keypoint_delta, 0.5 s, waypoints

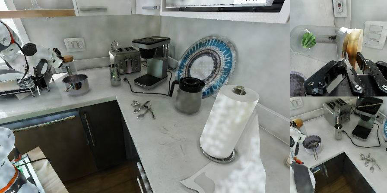R -624 315 1045, -9 43 90, -6 -90 43, 25. Camera 527, -1 53 85, 100 1 0

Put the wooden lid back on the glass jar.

R499503494500513495499482507
